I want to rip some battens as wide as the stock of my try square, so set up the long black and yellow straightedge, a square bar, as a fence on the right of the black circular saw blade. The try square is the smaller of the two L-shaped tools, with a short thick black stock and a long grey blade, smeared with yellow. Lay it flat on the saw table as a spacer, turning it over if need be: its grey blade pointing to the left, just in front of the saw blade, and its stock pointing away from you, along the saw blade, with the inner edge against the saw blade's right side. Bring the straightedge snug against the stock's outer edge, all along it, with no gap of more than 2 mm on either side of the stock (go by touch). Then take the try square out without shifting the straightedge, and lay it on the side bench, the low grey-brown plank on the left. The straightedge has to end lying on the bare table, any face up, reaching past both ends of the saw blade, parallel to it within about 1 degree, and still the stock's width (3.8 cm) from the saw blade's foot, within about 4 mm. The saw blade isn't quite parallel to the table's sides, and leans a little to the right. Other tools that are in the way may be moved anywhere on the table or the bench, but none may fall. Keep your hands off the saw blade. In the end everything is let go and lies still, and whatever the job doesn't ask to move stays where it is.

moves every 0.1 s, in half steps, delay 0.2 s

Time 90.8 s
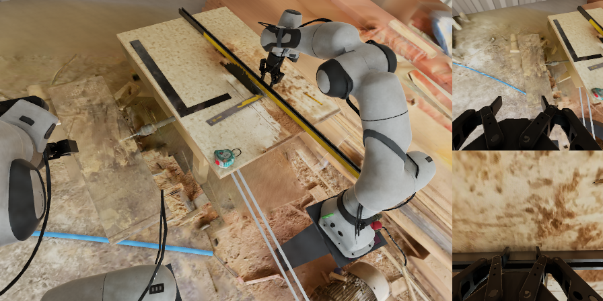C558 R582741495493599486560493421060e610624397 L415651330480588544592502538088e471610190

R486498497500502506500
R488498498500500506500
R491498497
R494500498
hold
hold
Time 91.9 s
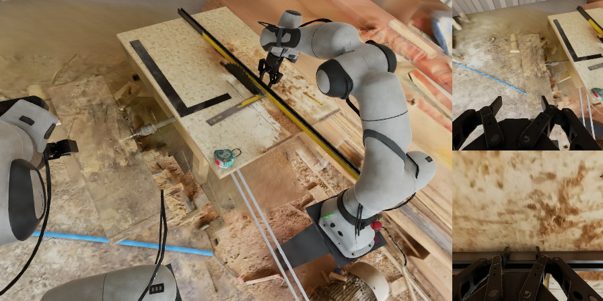C558 R580741494490599486560495420060e610624397 L415651330480588544592502538088e471610190

hold
hold
hold
hold
hold
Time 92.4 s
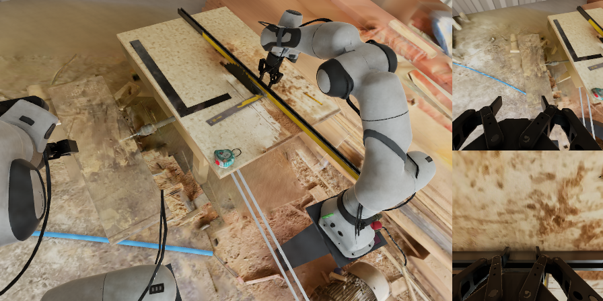C558 R580741494490598486560495421060e610624397 L415651330480588544592502538088e471610190

hold
R501500498
R497500497
R494500494
R489500490
R485500488
R482500485
R484502486
R483502488
R483502488
R484502486
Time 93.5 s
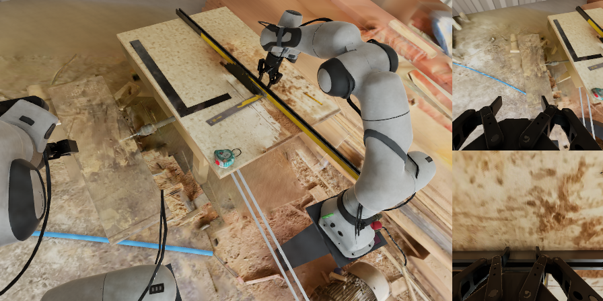C558 R579741493489598486561495421060e610623396 L415651330480588544592502538088e471610190

R484502486
R484502486
R484502486
R484502486
R484502486
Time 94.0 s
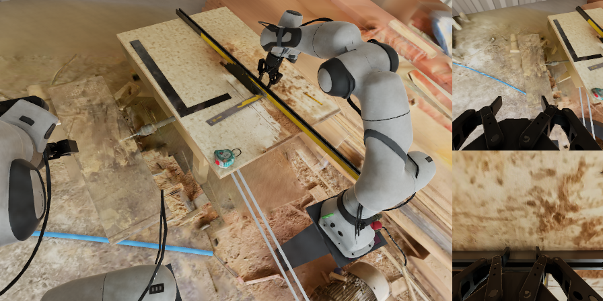C558 R579741493489598486561496421060e610623396 L415651330480588544592502538088e471610190

R485502488
R486502487
R485502488
R485502488
R485502488
R485502488
R485502488
R485502488
R489502490
R494502494
R504494501
R514488509
R515462505
R516436501
R509430474
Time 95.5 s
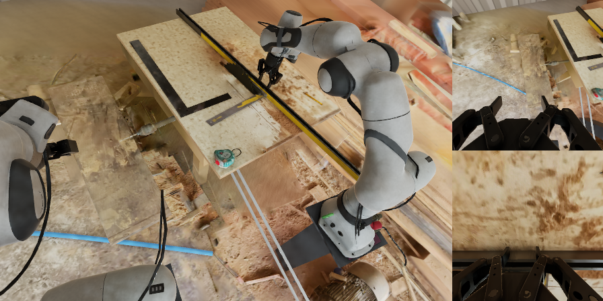C558 R578740493489599487561496421060e610621395 L415651330480588544592502538088e471610190

R503436444
R502454429
R492472419501502492500
R483484420504502489500
R478492423506504487500
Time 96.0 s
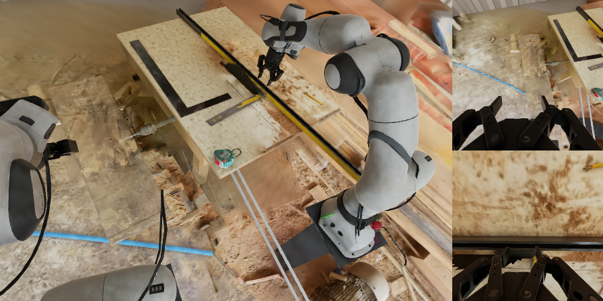C558 R575730485487598485562496422060e610613390 L415651330480588544592502538088e471610190

R467496429510504484500
R464496439512504483500
R459496448515504482500
R477494469513504486500
R481504476513504488500
